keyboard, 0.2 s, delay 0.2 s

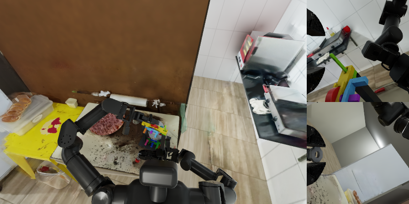R -74 990 422, -100 -9 0, -5 49 87, 28. L 29 807 561, 86 51 1, -43 72 54, 57. Camera 1207, 1 73 68, 100 -2 0

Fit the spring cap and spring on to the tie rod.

R> d9 r8 s2 k2 q1 j2 x28 L> a5 f5 s5 k3 l2
